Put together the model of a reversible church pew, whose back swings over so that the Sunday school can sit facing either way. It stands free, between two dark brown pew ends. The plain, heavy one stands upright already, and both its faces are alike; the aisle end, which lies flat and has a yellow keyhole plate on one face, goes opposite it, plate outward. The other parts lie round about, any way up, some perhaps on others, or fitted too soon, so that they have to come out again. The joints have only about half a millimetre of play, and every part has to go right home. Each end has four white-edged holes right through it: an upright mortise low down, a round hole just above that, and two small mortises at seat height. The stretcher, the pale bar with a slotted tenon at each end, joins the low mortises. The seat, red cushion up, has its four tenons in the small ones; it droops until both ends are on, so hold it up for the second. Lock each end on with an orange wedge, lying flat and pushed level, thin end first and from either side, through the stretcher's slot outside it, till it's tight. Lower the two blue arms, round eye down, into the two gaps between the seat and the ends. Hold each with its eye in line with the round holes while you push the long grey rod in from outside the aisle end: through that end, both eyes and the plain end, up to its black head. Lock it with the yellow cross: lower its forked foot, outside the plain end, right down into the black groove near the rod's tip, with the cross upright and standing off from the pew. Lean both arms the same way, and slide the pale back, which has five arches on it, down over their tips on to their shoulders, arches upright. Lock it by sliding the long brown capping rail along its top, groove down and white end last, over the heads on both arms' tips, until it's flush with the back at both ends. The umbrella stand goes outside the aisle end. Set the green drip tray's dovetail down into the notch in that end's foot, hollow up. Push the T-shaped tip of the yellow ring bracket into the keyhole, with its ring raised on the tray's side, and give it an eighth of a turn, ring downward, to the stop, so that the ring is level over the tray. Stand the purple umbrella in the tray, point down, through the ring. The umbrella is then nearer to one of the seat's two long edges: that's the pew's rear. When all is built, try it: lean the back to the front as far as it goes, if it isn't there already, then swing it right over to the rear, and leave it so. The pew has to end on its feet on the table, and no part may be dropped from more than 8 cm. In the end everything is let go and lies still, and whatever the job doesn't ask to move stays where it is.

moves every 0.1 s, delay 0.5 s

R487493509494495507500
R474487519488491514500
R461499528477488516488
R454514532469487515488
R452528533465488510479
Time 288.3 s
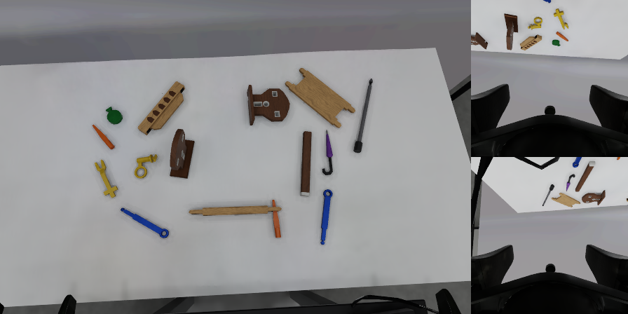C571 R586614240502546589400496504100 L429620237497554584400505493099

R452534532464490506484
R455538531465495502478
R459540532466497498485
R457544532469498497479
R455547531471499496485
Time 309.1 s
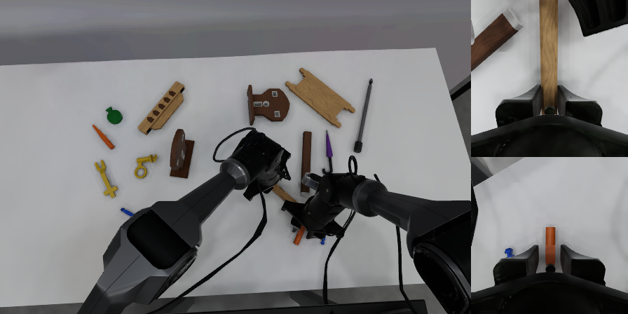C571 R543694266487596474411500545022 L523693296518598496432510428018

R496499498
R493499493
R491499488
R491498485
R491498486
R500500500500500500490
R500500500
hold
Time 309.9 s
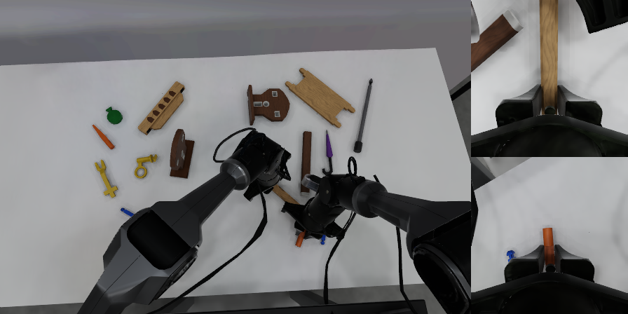C571 R543694265488596474410500544013 L523693295518598496432510428018

hold
R499499498
R498498495
R497498492
R496498490
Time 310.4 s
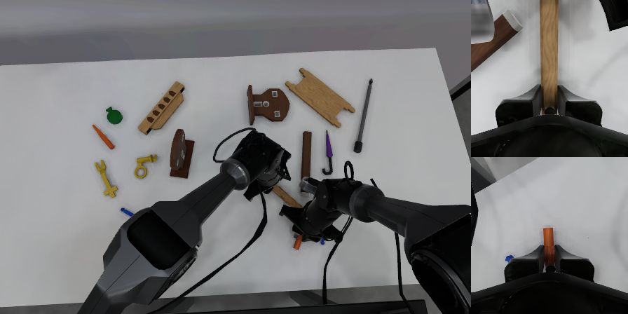C571 R542694264488596475410500544013 L523693295518598496432510428018

R495498489
R493497488
R494497488
R494497488
R494497489
R494497489
R496497492
R497497494
R498497495
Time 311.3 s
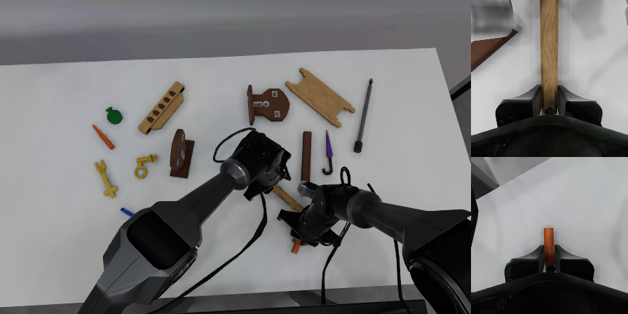C571 R540694261488596475410500543013 L523693295518598496432510428018

R498497496
R498497496
R498497496
R498497497
R499497499
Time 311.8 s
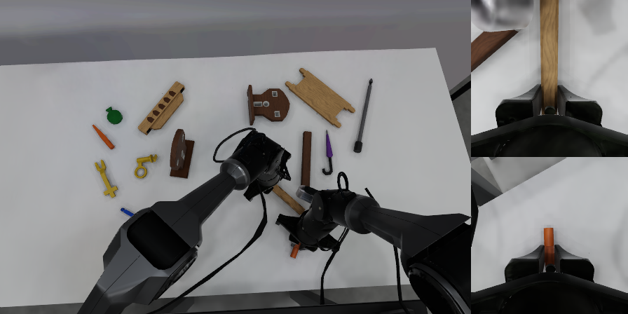C571 R540694259489596475410501543013 L523693295518598496432510428018

R499498501
R499498502
R499498502
R499498502
R499498502
hold
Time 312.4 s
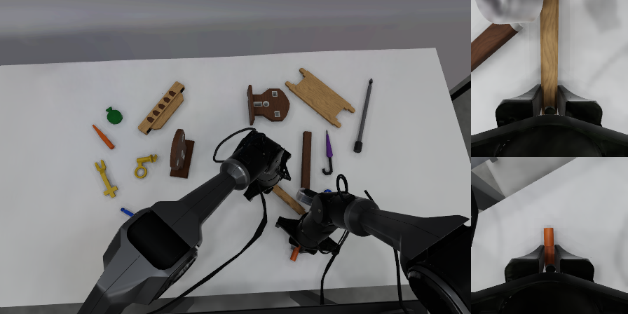C571 R539694257489596474410501544013 L523693295518598496432510428018

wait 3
R499501501 L500500500500500500519
R499503501 L500500501500500500519
R500503501500500500519 L500500500500500500512
R500503501500500500519
R500503501500500500514
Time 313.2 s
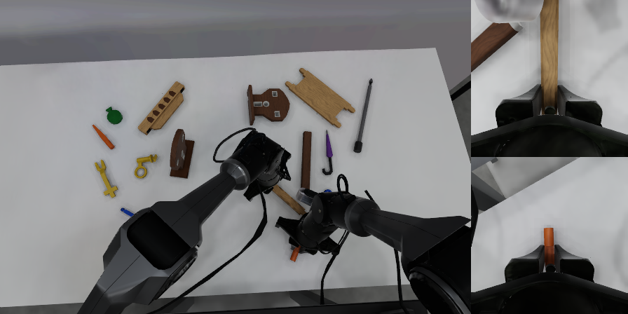C571 R539693257489596474410501544013 L523693295518598496432510428018

R500503500
R501503500
R501503500
R501503500
R501503500
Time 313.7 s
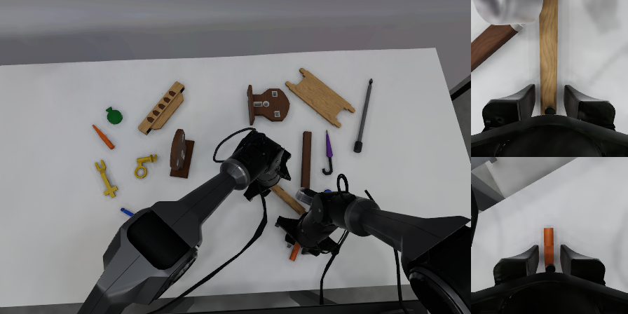C571 R539693257488596474410501544030 L523693295518598496432510428035

R501502500
hold
hold
hold
L497484501
L494469501
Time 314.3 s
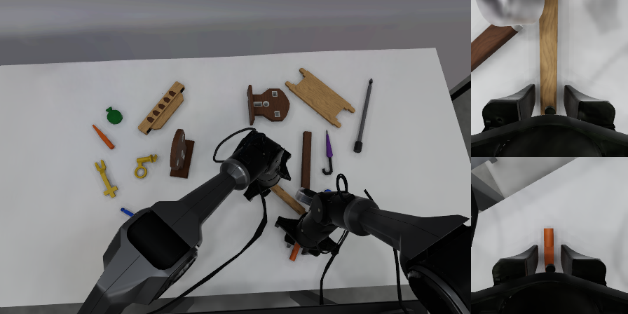C571 R539694257488596473410501544031 L523693295518598496432510428035

R502486504 L486454498
R504472508 L480445495501498499500
R504467512510492500500 L465446491500496500500
R504469513519482500500 L452449489499494501500
R503477514525475499500 L441458491497491500500
R502483515527471499500 L434464493496488499500
R500486519528469499500 L430473498495485498500
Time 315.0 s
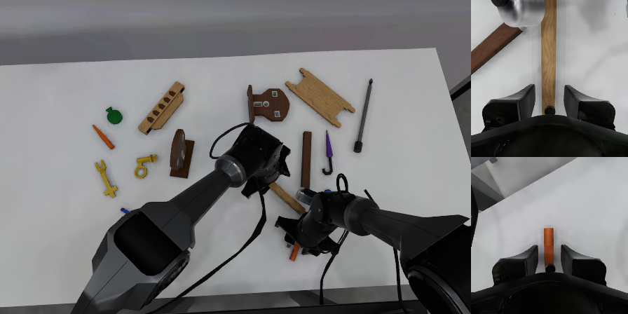C571 R539691258488596474410501544031 L520681295519598497433511427035

R498488522528468499500 L431479500495483496500
R497490525528467499505 L432487507495480494495
R495491528527467499505 L432492512496478493495
R493493530527466500505 L436501521496477492495
R491494532527466501500 L439508530497477491500
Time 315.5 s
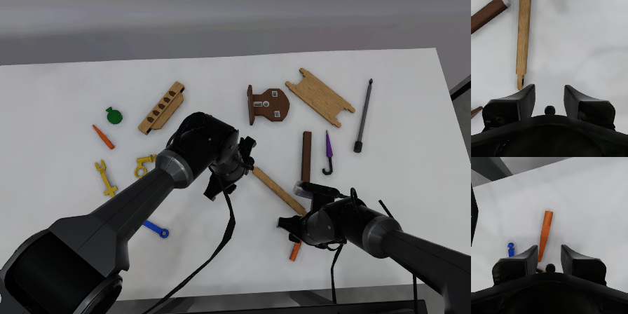C571 R539682265490600500401490514031 L496663291519598497444508418035

R488498535526465503500 L450521539498480491500
R488504537524465505500 L460534544498483491500
R484512533520467507500 L481546543498489494500
R481517529517469508500 L496552540498495496500
R485511518511479506500 L510548528497500497500
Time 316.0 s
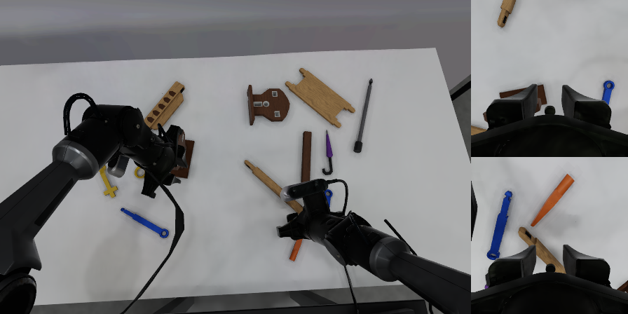C571 R538680275484595528405492471037 L469661294527596496470505405029

R490502510506488504500 L517542518497502498500
R494497504503495502500 L514524510
R497497502 L511510505
R498498502 L508501505
R498498502 L507499505
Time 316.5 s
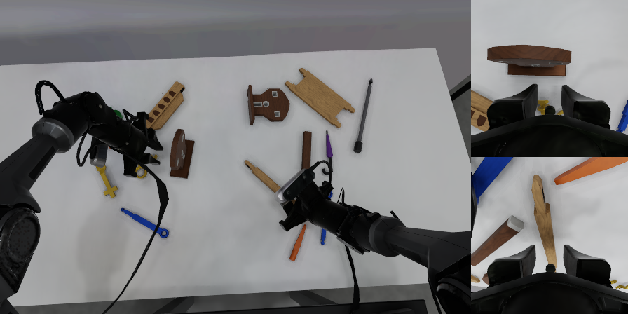C571 R532686289458581541428498430037 L456679310535594497489501401029

R498498501 L506500504
L506501503
L505501502
L504500501
L502500501
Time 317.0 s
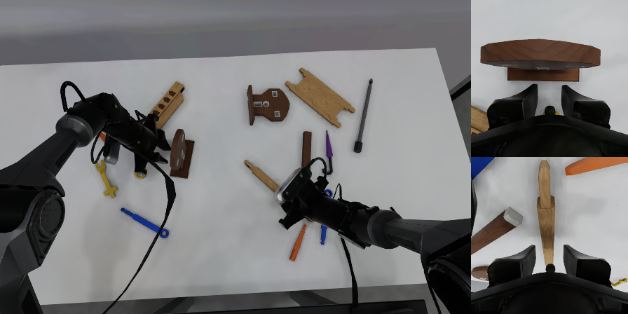C571 R531686290456580541431499428037 L457685312535593495487499401029

hold
hold
hold
hold
R497506504
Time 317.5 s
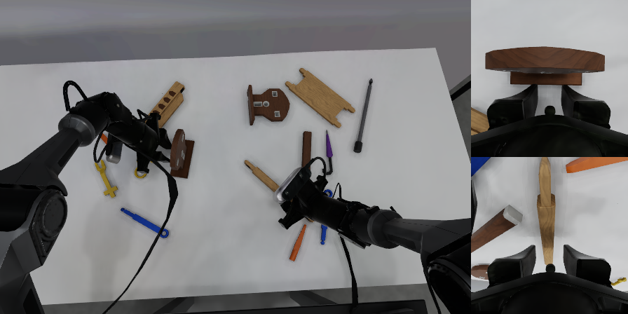C571 R530686290455579541431499427037 L459685312536593495487500401029

R495510506501499499500
R494513507
R495512506
R497508504
R498507503
R497507503
R496508504
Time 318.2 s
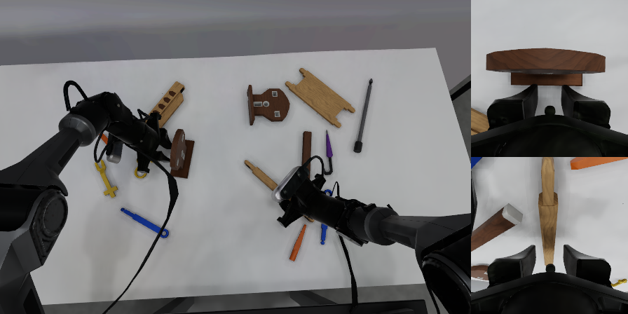C571 R529687291455579541432500426037 L459685312536593495487500401029

R496508504
R497508504
R498506502
R499504501
R500502500
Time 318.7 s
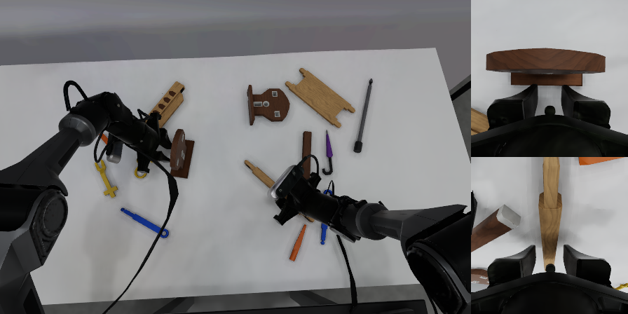C571 R528691293455579541433500426037 L459685312536593495487500401029

hold
R500501500501501500471
R500501500501501500471
R501502500500501500484
R501502498499501499491
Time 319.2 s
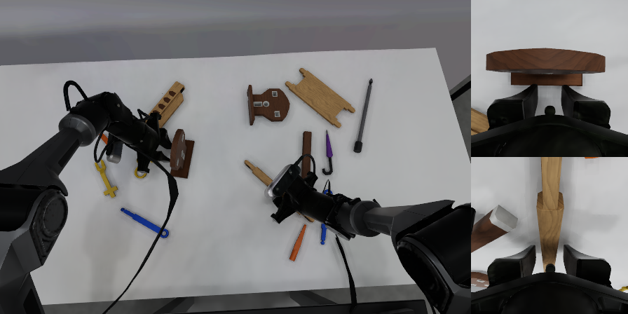C571 R527692294455579541433500426037 L459685312536593495487500401029

R501502498499501499491
R501502498499500500491
R501502498
R501502498
R500502498
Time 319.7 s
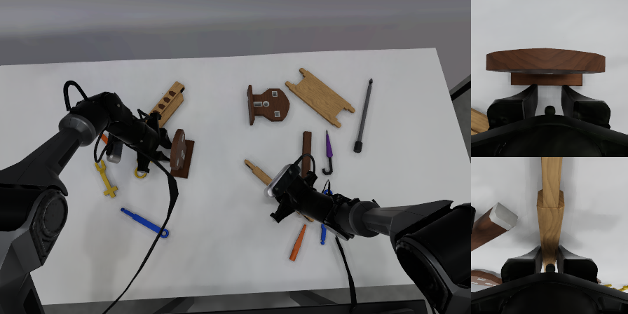C571 R527692294455579542432501426018 L459685312536593495487500401029

R500502498
R501501498
R501501498
R500501499
R501501499
hold
L503506500
L506512500
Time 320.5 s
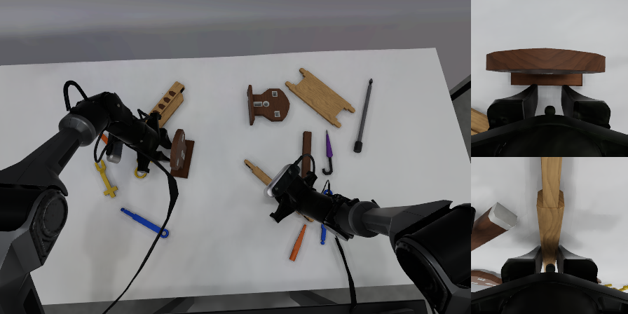C571 R526692294455579542432501427018 L459685312536593495487500401029

L510512499
L513510498
L510505498
L506502498
R501489500501500498490 L502502498
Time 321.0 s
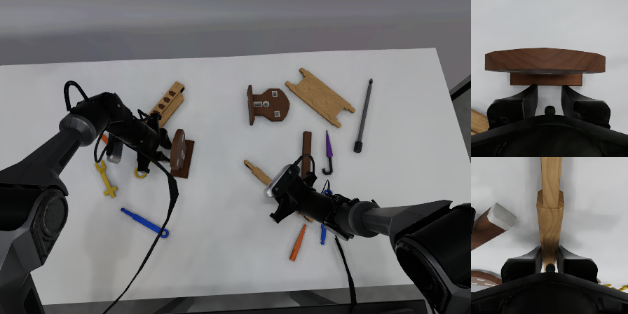C571 R526692294455579542432501426018 L459687312536593495487499401029

R500478500 L501501498
R496472504507494488490 L501501497
R489467513513488479490 L501501498
R479472521512483476490 L501501498
R473477527507483478490 L501501498
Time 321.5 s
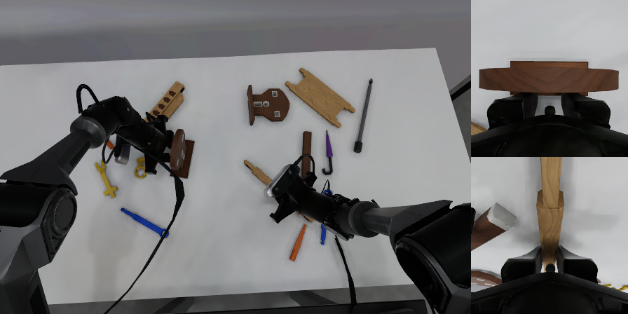C571 R526692294455579542432501426018 L462689313536593496486501401029

R472483527501486485490 L500501498
R477488520498489494490
R476496518493487498490
R468501519488482507490
R459502524486478515490
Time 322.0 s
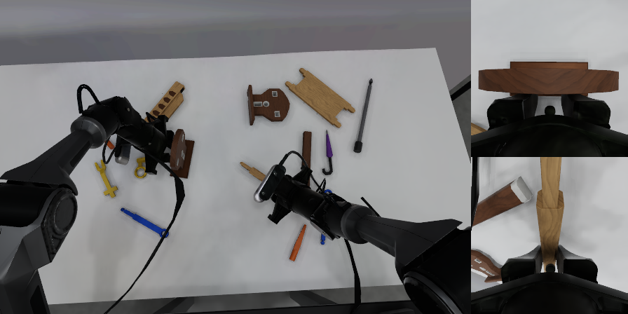C571 R524687295469585543446521419018 L463689313536593496486501401029

R455505522488475523490
R454508517491475527490
R459504510495481522490
R462499505498488515490
R473493502500494509490
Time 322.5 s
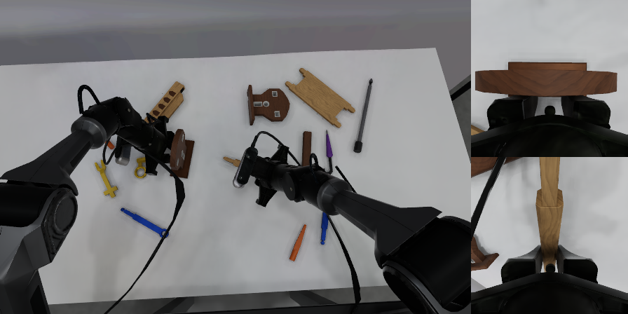C571 R513687305467590527466516407018 L463689312536593495487500401029

R482492501501497505490
R487492500501498504490
R489492500501498503490
R489492500501498503490
R490492500501498503490
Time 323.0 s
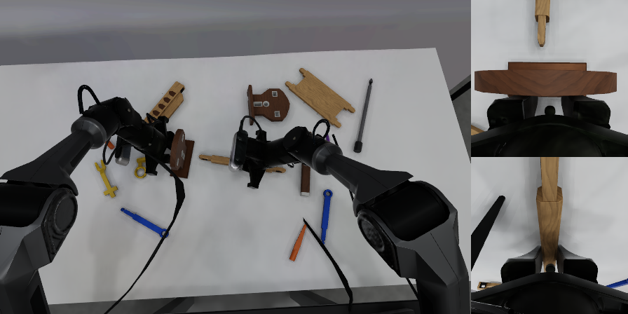C571 R502692310444582510484500401018 L463689312536593495487500401029

R492493500
R495494501
R497495502
R499495502
R500496502
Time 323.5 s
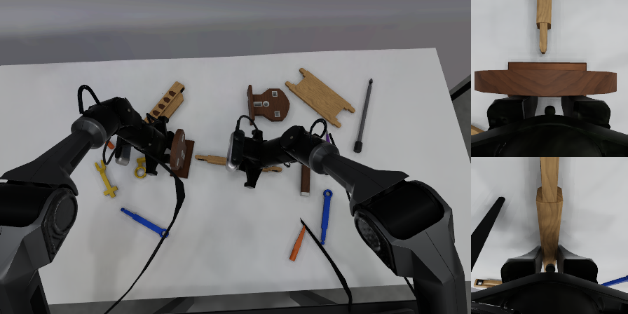C571 R500692310442581509485500401018 L463689312536593495487500401029

R500497502
R501497502
R501497502
R500498502
R501498502
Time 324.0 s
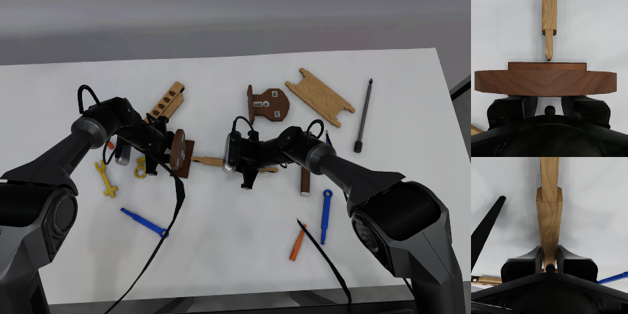C571 R498691309440580508487500401018 L463689312536593495487500401029

R501498501
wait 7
R499499500500500499490
R497498500499500498490
R496497500499500497490
R495496500500500497490
R495497500
R495498499
R497498500
R497498501
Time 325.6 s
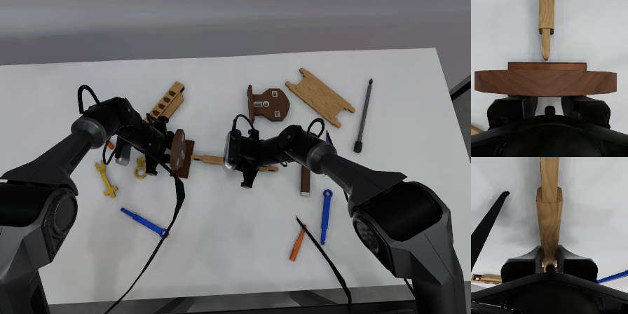C571 R498690310441580508486500401018 L463689312536593495487500401029

R498499501
R498499501
R498499501
hold
hold
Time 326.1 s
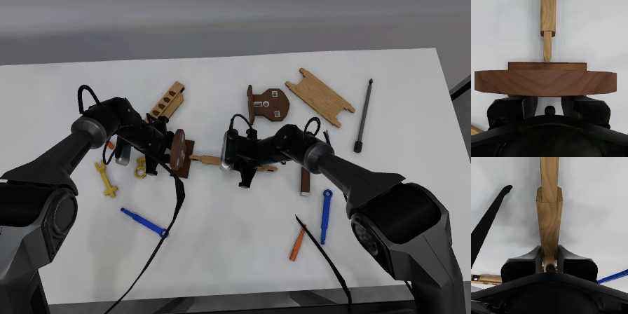C571 R497690309442581508486500401018 L463689312536593495487500401029

hold
hold
hold
hold
R496500501
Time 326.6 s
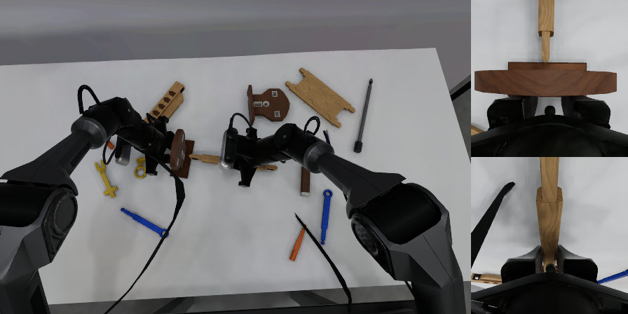C571 R497689310443581508486500401018 L463689312536593495487500401029

R493499502
R490500502
R490502501
R491505499
R492507498
R491507498
R490507497
R490506496
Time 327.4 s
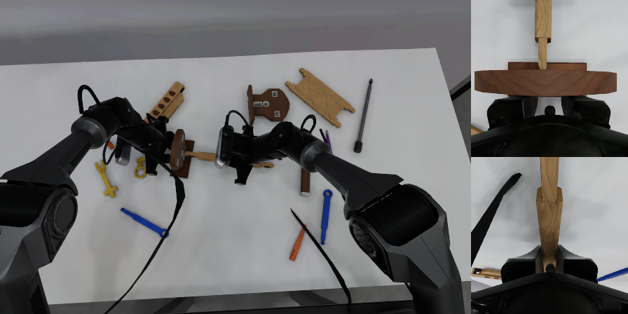C571 R494687311442581510486502401018 L463689312536593495487500401029

R492506495 L503500499
R493506495 L504500498
R493506495 L504500498
R493506495 L503500498
R493505495 L503500498
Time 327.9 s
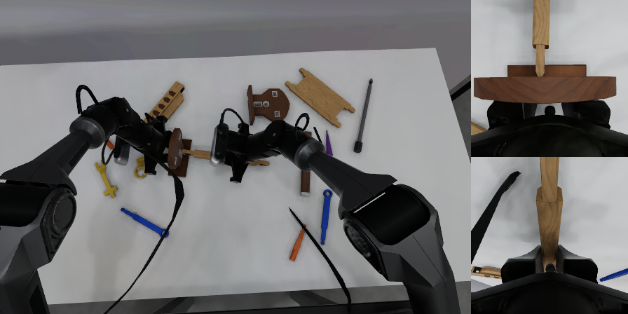C571 R492687312443581510486502401018 L462689313536593496488501401029

R494505495 L503500498
R494504495 L503500498
R494503495 L503500498
R495502495 L503499499
R495501495 L503500499
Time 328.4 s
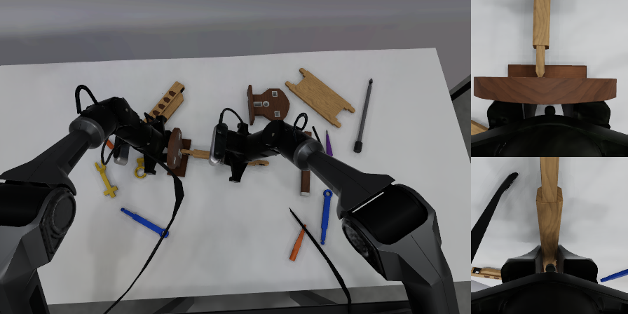C571 R492688313443582510486502401018 L461690313536593496488501401029

R495501496 L503500499
R495501496 L503500499
R495501496 L503499499
R495501496 L503499499
R495501496 L502500499
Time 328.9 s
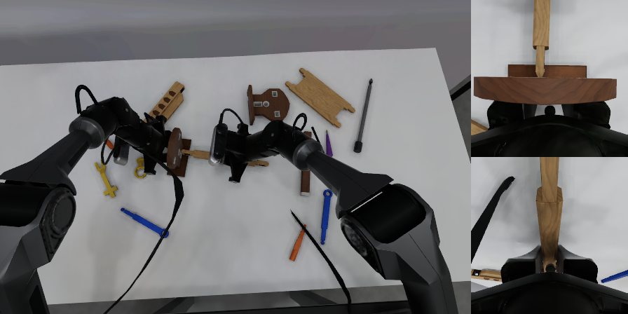C571 R492689313443582510485501401018 L461690313536593496488501401029

R495501496 L502500499
R495501496 L502499499
R495500496 L502500499
R495500496 L502500499
R491500496 L502499499
R487500497498498501490 L502500499
R483500498 L502500499
R480500498 L503499499
R479499497 L505499498
R478498496499499501490 L507499498
R478498495 L508499497
R477498495 L510499497
R476497495500499501490 L511499497
R475497495 L512499496
R476496494 L513499496
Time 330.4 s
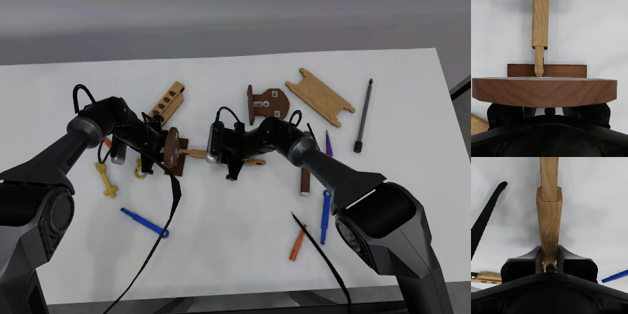C571 R489690314444582506486498401018 L459690313534594497488501401029

R478496493 L515499495499502497500
R479495493501499503490 L515499495499502497500
R479495493501499503490 L515499494499502497500
R479495493501498503490 L516499495499502497500
R479495493501498503490 L516499495499502497500
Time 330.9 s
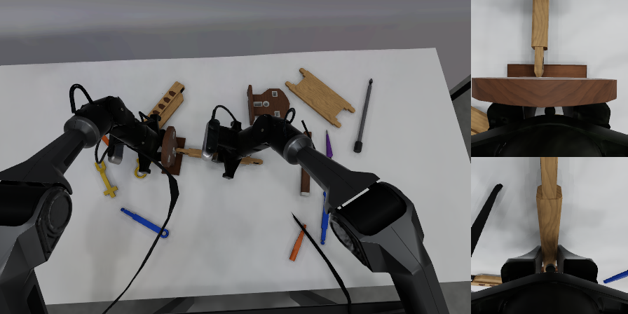C571 R488690314445583505486497401018 L458690314534594497489501401029

R479495493501499503490 L516499494499502497500
R479495493501499503490 L516499494499502498500
R480495493501499503490 L516499494499502497500
R479495493502499503490 L516499494499502497500
R480495493502499503490 L516499494499502497500
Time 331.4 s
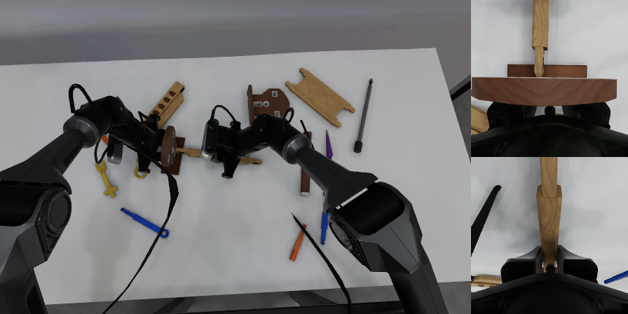C571 R488691314445583504486496401018 L457690314533594498489501401029

R480495493501499503490 L516499494499502497500
R480495493501499503490 L516499494499502497500
R500500500500500500490 L516499494499502497500
L516499494499502497500
R498499499 L516499494499502497500
R497499499 L516500494499502497500
R497499499 L516500494499502497500
R504499497501499499490 L515500494499502497500
R510498495 L516500494499502497500
R510497495 L515500494499502497500
R511496495501498499490 L512500495
R511495495502498499490 L508500496
R511495495 L506500497
R511495496502498499490 L504500497
R508495497 L501501499
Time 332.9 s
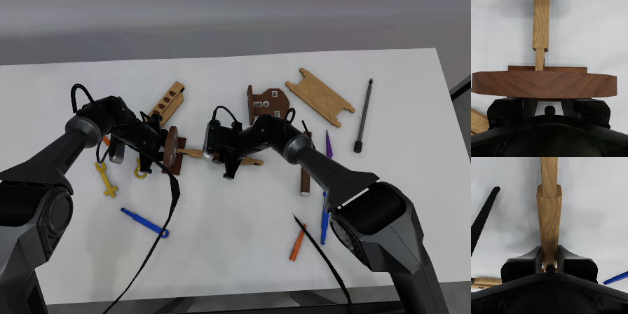C571 R490691314446584505486496401018 L460689313534594497488501401029

R506495499
R501495500 L498500501
R498495501 L497501501
R495494501 L497501501
R494494501 L498501501
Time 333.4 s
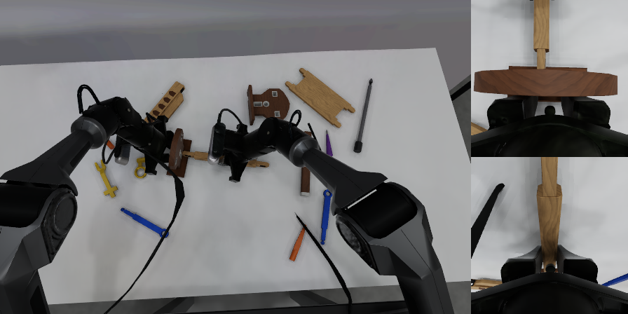C571 R493691312447585505487498401018 L462689312536593496487501401029

R495495501 L498500501
R496495501
R496495501
R497495501
R497495501
R497495501
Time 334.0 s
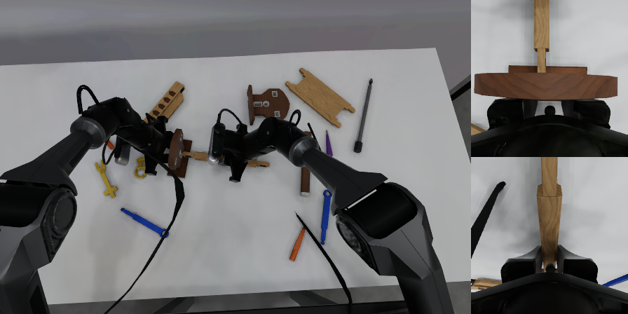C571 R492691312448585505487498401018 L462689312536593496487501401029

R497495500
R497496500
R497496500
R497496500
R498496500
R497496500
R497496500
R497496500
R497496500
R498496500
R498496500
R499496499
R501495497
R503495495500501500490
R505495494
R507495494
R512497497500502499490 L498500501
R512497499 L496500501
R511497501 L495501501
R510498502 L495501501
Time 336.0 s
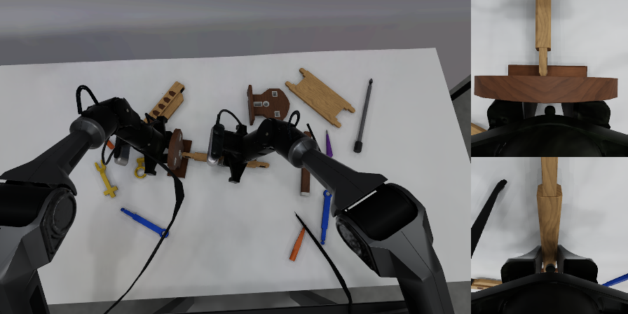C571 R491689310447585505488498401018 L463689312536593496487501401029

R510498503 L494501501
R510498503 L495501501
R510498503 L495501501
R508498504 L495501501
R507498504 L495501501
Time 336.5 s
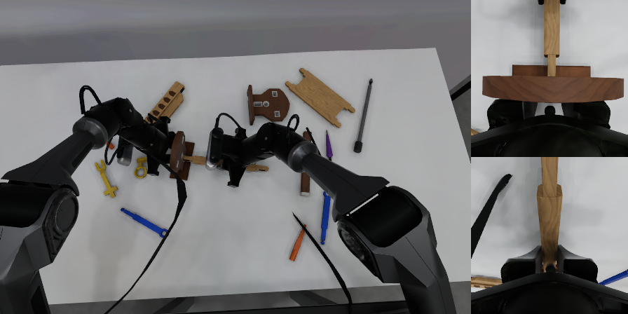C571 R492689309448585505487498401018 L464689312537593495486501401029

R506499505 L495501501
R504499505 L496501501
R503499504 L498500500
R502499504 L499500500
R501499504
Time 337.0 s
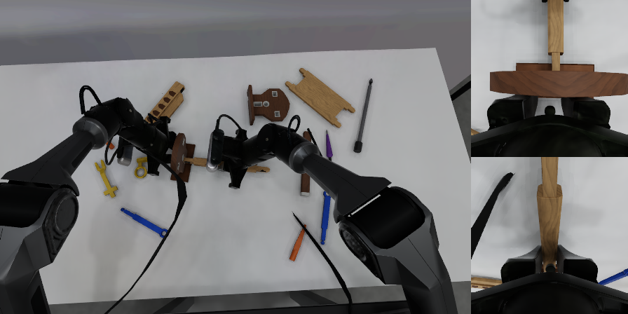C571 R492689308448585505488498401018 L464689312537593496487501401029

R501499503
R500499502
R500499502
hold
R502499501
R505499501500499500490
R507499501
R508499500
R508499499500498501490
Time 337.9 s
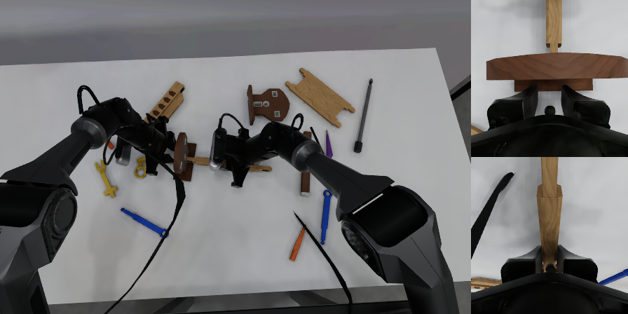C571 R494689308448585504488497401018 L463689312537593496487501401029

R507499497
R500499497
R492500497
R487501496
R484501496
R486505493498497500490
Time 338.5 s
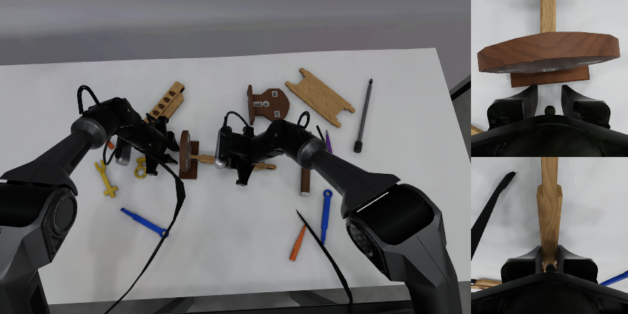C571 R497689310448585505488498401018 L463689312537593496487501401029

R486510489497497499490
R487513487497496498490
R487516486496496497490
R489516485496496497490
R491516485497496497490
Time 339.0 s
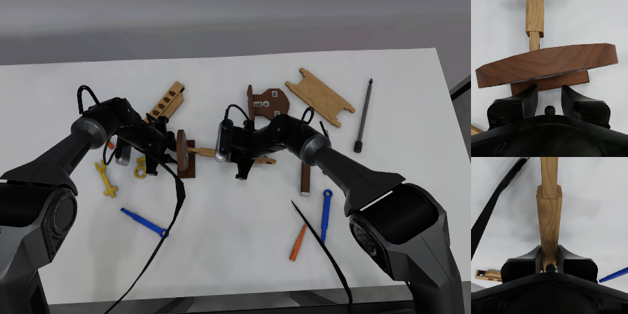C571 R496685313446584508486500401018 L463689312537593496487501401029

R492517484497496498490 L502500499
R492517484497495498490 L502500499
R492517484497495498490 L502500499
R492517484497496498490 L502500499
R492515485497496498490 L502500499
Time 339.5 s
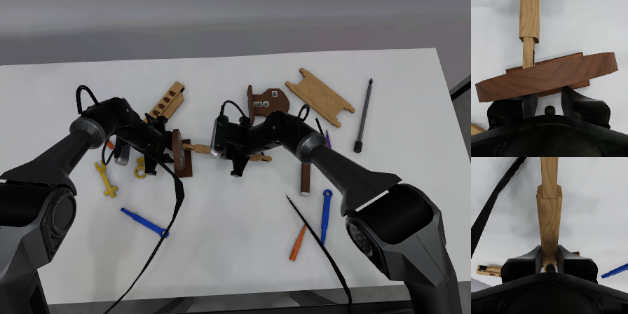C571 R493684314445583508485500401018 L462690312536593496487501401029

R493513486497496498490 L502500499
R494509488498496498490 L502500499
R496504492499497499490 L503500499
R497501494 L503500499
R497500495 L504499499
R498501495 L503499499
